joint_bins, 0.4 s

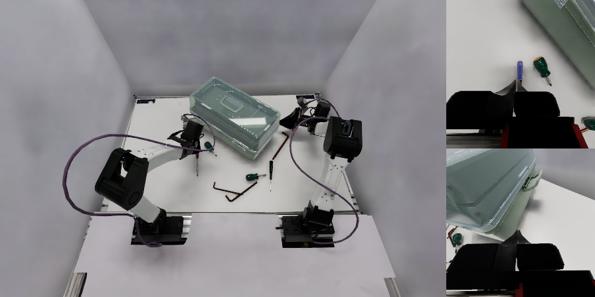R joints -14 136 80 30 -85 -10, 491 -253 79, 31 95 -4, 91 -31 -28, 0. L joints -28 92 50 -12 -20 -27, 346 178 68, 64 7 -77, 11 -99 0, 4. Camera -119 23 854, 51 2 -86, 0 -100 -2

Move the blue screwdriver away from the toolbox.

128 128 128 129 128 128 0 128 128 128 127 128 128 136
